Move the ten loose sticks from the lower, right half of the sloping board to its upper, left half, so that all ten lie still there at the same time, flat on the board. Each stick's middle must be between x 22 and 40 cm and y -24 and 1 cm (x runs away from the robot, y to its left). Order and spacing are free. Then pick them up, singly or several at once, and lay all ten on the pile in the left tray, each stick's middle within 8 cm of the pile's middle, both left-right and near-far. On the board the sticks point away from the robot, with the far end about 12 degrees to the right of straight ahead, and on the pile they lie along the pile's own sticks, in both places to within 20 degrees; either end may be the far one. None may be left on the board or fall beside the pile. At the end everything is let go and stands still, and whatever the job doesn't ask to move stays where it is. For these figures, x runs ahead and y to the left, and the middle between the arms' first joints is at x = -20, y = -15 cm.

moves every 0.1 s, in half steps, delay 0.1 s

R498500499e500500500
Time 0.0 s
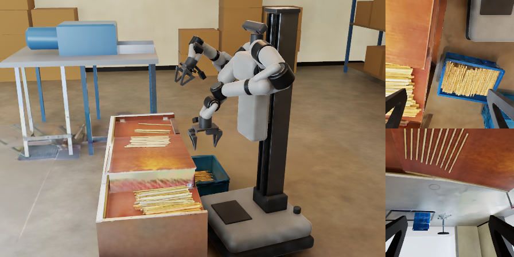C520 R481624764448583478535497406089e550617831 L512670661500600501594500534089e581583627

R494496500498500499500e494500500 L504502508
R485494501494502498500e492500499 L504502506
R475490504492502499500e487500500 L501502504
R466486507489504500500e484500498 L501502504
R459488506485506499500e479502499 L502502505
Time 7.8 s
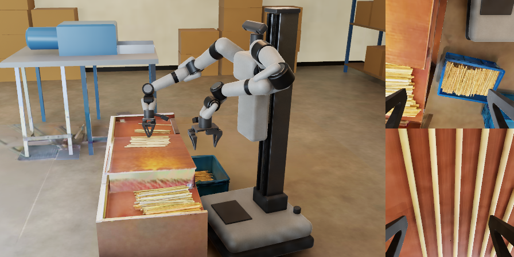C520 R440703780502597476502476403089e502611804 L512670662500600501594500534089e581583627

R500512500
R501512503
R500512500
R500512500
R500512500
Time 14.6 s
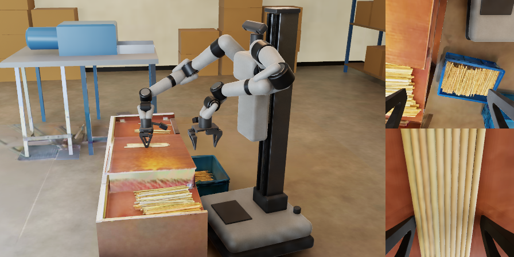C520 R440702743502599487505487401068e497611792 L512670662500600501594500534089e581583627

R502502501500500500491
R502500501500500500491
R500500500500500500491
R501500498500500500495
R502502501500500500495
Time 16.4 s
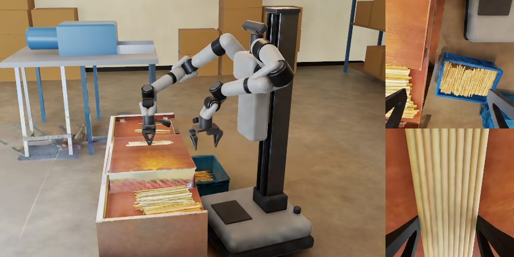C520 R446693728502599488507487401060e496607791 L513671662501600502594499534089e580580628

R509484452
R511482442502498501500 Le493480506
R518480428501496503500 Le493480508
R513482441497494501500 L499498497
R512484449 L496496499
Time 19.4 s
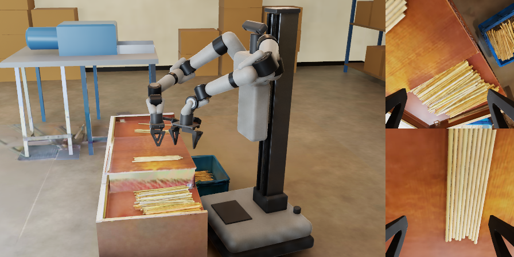C520 R458679697502599487515487402089e493606780 L490668659493599489588501453089e566573633

R495484577 L476498502494526500500
R496486575 L478498503494524500500
R493488576 L477498500494524500500
R495486577 L478498503496526501500
R496486575 L478498503495524502500
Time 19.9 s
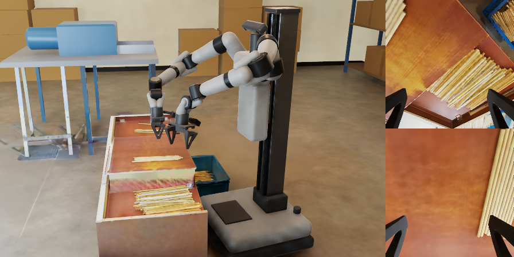C520 R458677714502599488514487402089e496600793 L484668659490598485575498434089e562574635

R493486576 L478500507495524502500
R495486577 L476500508496526501500
R496486575 L475500510496526501500
R495486577 L466506522496526501500
R495486577 L459514536496528501500
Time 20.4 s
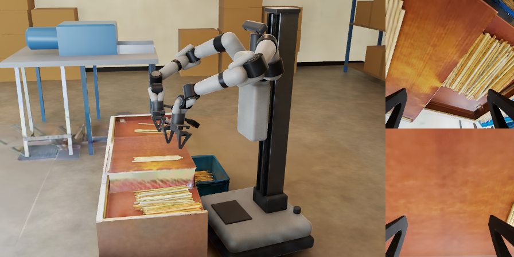C520 R458674732503599487514487402089e501593804 L478668660486598483559495420089e557575636

R495486566 L458514540497526501500
R491488552 L467524550498526499500
R494490538 L469530555496526499500
R497492531 L473526556498524499500
R495492519 L473526562498526499500
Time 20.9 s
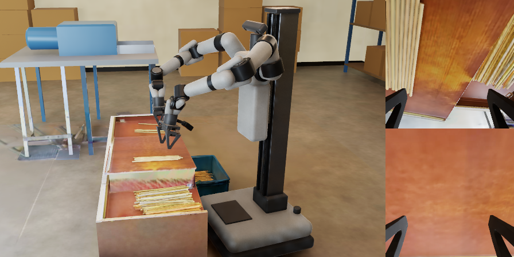C520 R458673745504599488514487402089e505589809 L468672670481596482540491409089e546580641

R495492507 L470530559496528501500
R496494501 L473528556496526499500
R497494501 L480532550499520497500
R497494501 L479534533498514499500
R497494501 L485536524500512500500
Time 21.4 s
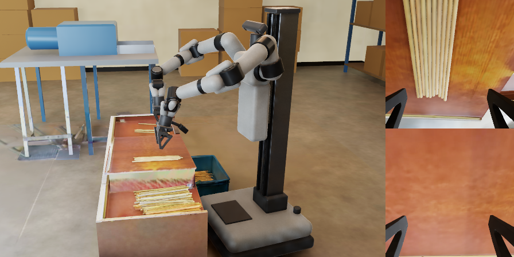C520 R458673746504599488514487402089e506588810 L461678682476596483521488403089e537586648

R497496503 L492530523501510498500
R496496501 L497518514
R497496501 L498516506
R498498499 L497518501
L501520498
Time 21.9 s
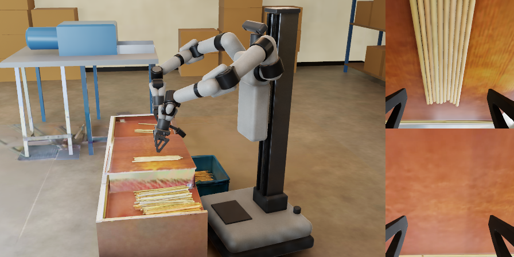C520 R457673747503599488514488402089e506588810 L458683685475595483516487402089e533591652

L501518503
L501516503
L500516500
L500514500
L502512501
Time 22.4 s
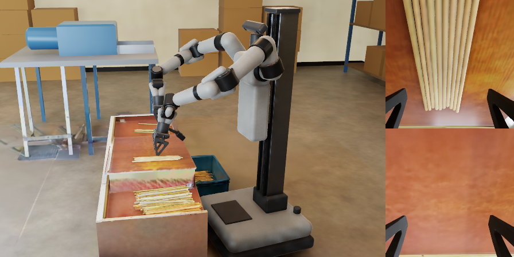C520 R457673747503599488514488402089e506588810 L458686684476596483516487402089e533593653

L504508501
L504506501
L502504501
L502504501
L504504501
L504504501
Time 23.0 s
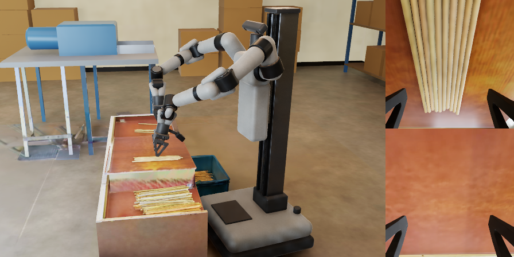C520 R457673747503599488514488402089e506588810 L458687684476596484516487402089e532593653

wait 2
L499504502
L497508503500504500500
L498512506
L499508504
L499508504
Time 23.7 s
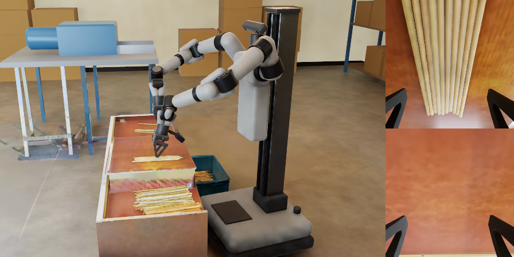C520 R457673747503599488514488402089e506588810 L457689685476596485514488402089e532594654

L496510501500502500500
L497510501
L500510500
L498508499
L499510497
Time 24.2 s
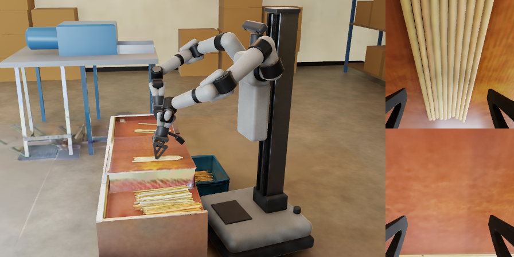C520 R457673747503599488514488402089e506588810 L457691686476596485513488402089e531596655

L501512498
L498512499
L498512499
L498510499
L499510497
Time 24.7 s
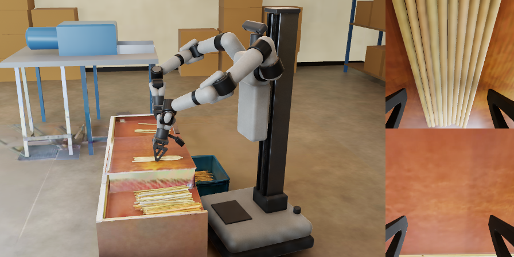C520 R457673747503599488514488402089e506588810 L457694685476596485513488402089e531597655

L499510497
L500500500
L500500500
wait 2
L499500497500500500495
L499500497500500500495
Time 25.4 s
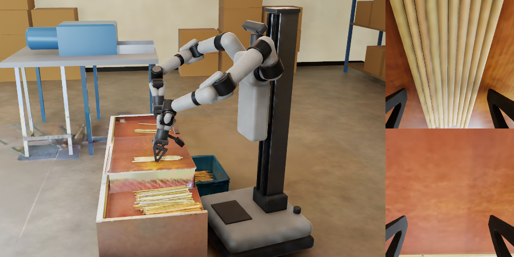C520 R457673747503599488514488402089e506588810 L457694685476596485512488402088e531598655

L500500500500500500491
L500500500500500500491
L500500500500500500491
L500500500500500500491
L500500500500500500491
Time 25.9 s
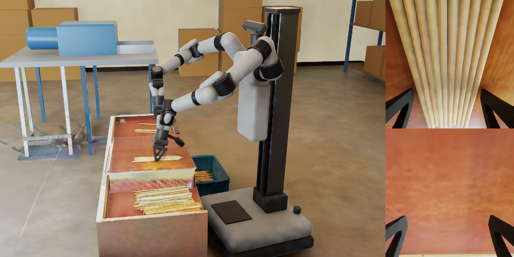C520 R457673747503599488514488402089e506588810 L457694685476596485512488402072e531598655

L500500500500500500491
L500500500500500500491
L500500500500500500491
L500500500500500500491
L500500500500500500495
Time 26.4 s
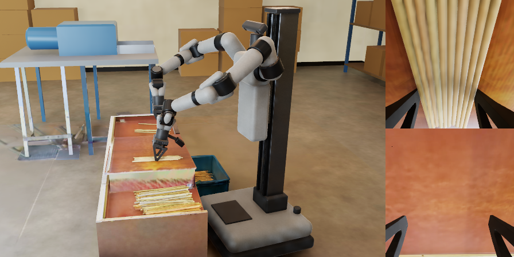C520 R457673747503599488514488402089e506588810 L457694685476596485512488402060e531598655

L500500500500500500495
L500500500500500500495
L500500500500500500506
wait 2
L500476500
L500450500
L503450469499498502500
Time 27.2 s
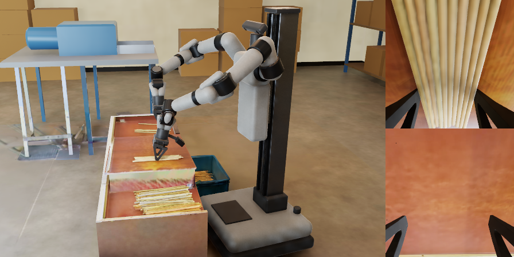C520 R457673747503599488514488402089e506588810 L458693687476596486512489401060e531597655

L505462429499494504500
L512476409500492500500
L509484440
L507486451502496501500
L509488448503496503500
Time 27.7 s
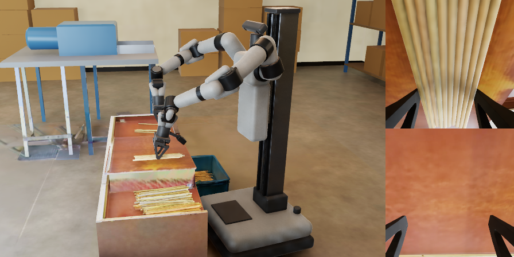C520 R457673747503599488514488402089e506588810 L459686674476596486516490402060e536591648

L514488420501494503500
L510490431
L510490438500496500500
L510488438502496501500
L512486421502494501500
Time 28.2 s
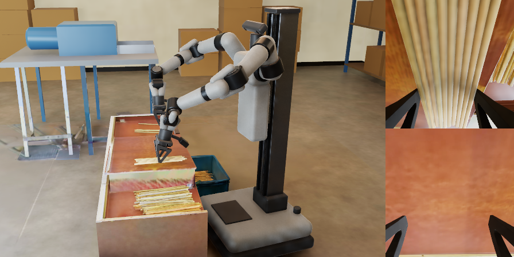C520 R457673747503599488514488402089e506588810 L463685662476596489519494402060e541588644

L508488431497494501500
L508488437499494502500
L506484436501496503500
L509484422501494503500
L506486432499494502500
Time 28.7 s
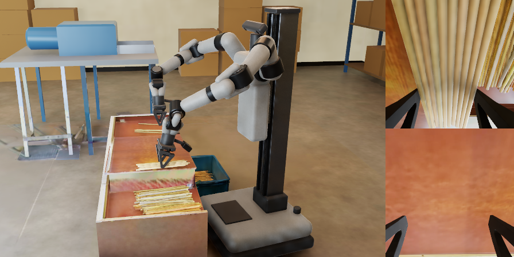C520 R457673747503599488514488402089e506588810 L466685647476597490523496403060e545587641

L507486441502494501500
L508486439
L510486427501494503500
L513490436500492500500
L511498442502494501500
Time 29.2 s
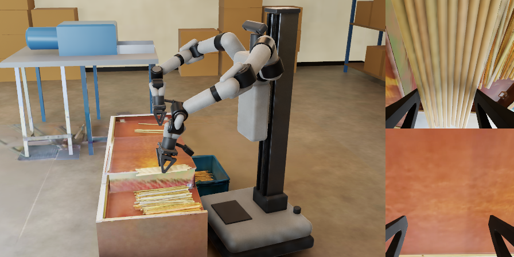C520 R457673747503599488514488402089e506588810 L468682630475596490528497404060e548586639

L511506440504496501500
L516512427504492501500
L513510452503494499500
L506528479
L499544496
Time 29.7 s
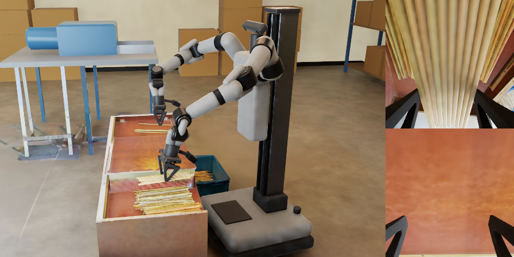C520 R457673747503599488514488402089e506588810 L471684616475596490532499405060e548588638

L499554502
L502546501
L497530497
L494520498
L493516502
